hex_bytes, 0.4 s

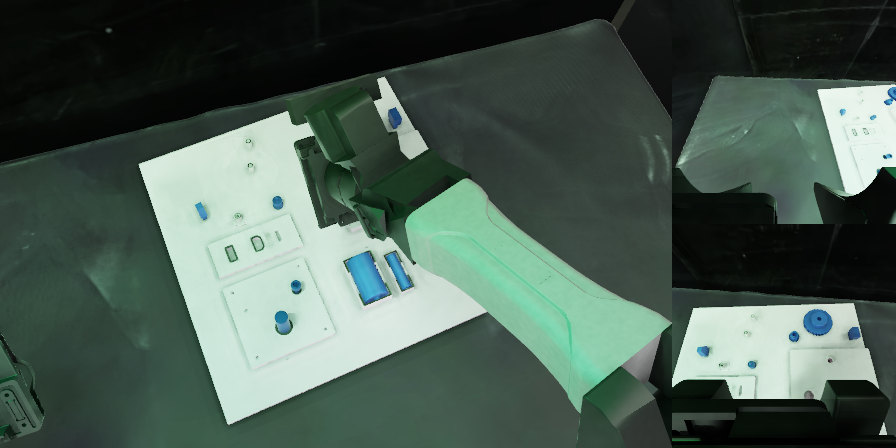R -1 673 341, -28 76 58, 92 4 39, 34. L -306 544 93, -24 66 72, 95 0 32, 73. Camera 767, 0 91 42, 100 0 0

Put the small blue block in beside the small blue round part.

91F9EC8C57E58207EE89980080080080080080002F
